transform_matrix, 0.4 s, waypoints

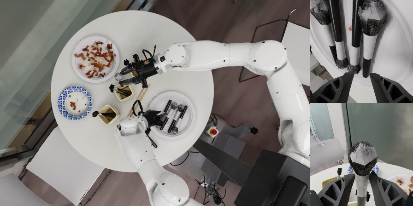R 661 -89 264, 65 71 -26, 72 -69 -7, 18. L 429 -57 58, -40 -55 -73, 86 7 -51, 22. Camera 457 -30 1112, 3 -5 -100, -87 -49 0
right matrix: 0.228 0.724 0.651 0.661 0.138 -0.686 0.715 -0.089 0.964 -0.073 -0.256 0.264; gripper: 0.018
left matrix: -0.332 0.857 -0.396 0.429 0.831 0.066 -0.553 -0.057 -0.447 -0.512 -0.733 0.058; gripper: 0.022

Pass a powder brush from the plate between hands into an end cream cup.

right matrix: 0.235 0.724 0.648 0.660 0.143 -0.685 0.714 -0.090 0.961 -0.075 -0.265 0.184; gripper: 0.000
left matrix: -0.330 0.858 -0.393 0.423 0.830 0.066 -0.554 -0.067 -0.450 -0.509 -0.734 0.028; gripper: 0.021
